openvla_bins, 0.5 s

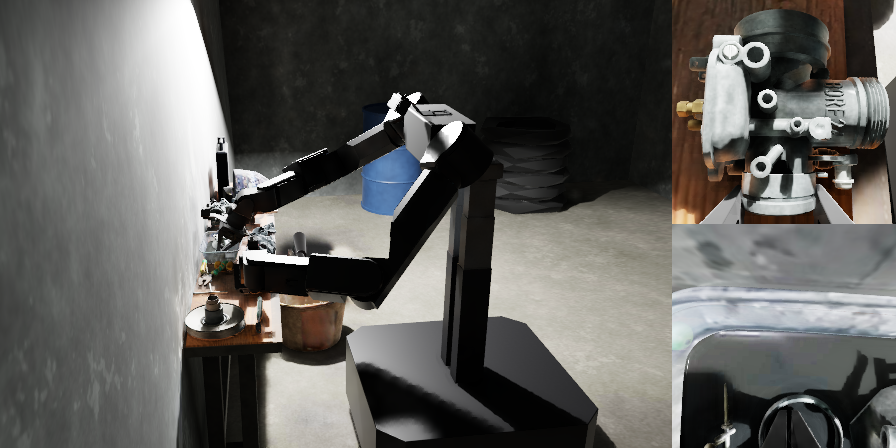R -340 78 2038, -48 84 24, -13 -34 93, 2. L -210 165 1786, -11 43 89, 99 -6 15, 32. Base. Camera 796, 0 -94 -34

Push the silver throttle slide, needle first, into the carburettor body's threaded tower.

148 123 115 117 135 93 63 128 128 128 128 128 128 0 128 128 128
